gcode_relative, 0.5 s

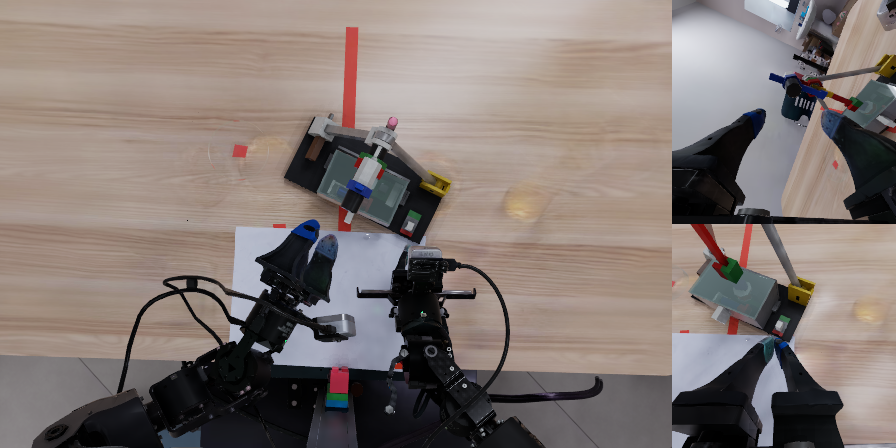R 269 -90 72, 76 7 -65, 4 -100 -6, 0. L 277 39 246, 89 -46 -3, -18 -29 -94, 69. Camera 222 20 1209, 7 0 -100, 4 -100 0

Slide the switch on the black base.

T1 G91 G1 X1.2 Y12.7 Z-19.2 A-3.4 B6.6 C-6.6 S0.0
T2 G91 G1 X-6.3 Y21.5 Z4.6 A-14.8 B11.3 C-6.5 S69.9
